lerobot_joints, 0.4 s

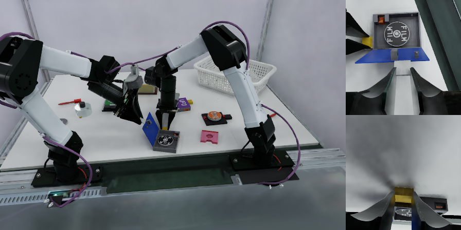R joints 46 122 88 -59 -8 60, 214 -9 12, -16 6 -99, -25 -97 -1, 24. L joints -30 70 40 -35 57 63, 144 82 110, -23 -84 -49, -96 27 -1, 22. Camera -575 52 607, 82 -9 -56, -11 -99 0
{"right_j1.pos": 46.1, "right_j2.pos": 122.3, "right_j3.pos": 87.6, "right_j4.pos": -58.7, "right_j5.pos": -8.2, "right_j6.pos": 60.2, "right_grip.pos": 26, "left_j1.pos": -30.1, "left_j2.pos": 70.1, "left_j3.pos": 39.6, "left_j4.pos": -34.8, "left_j5.pos": 56.8, "left_j6.pos": 63.1, "left_grip.pos": 24}

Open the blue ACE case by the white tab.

{"right_j1.pos": 46.2, "right_j2.pos": 122.7, "right_j3.pos": 88.1, "right_j4.pos": -59.7, "right_j5.pos": -8.2, "right_j6.pos": 60.3, "right_grip.pos": 1, "left_j1.pos": -27.4, "left_j2.pos": 71.0, "left_j3.pos": 37.9, "left_j4.pos": -36.2, "left_j5.pos": 57.4, "left_j6.pos": 67.0, "left_grip.pos": 17}
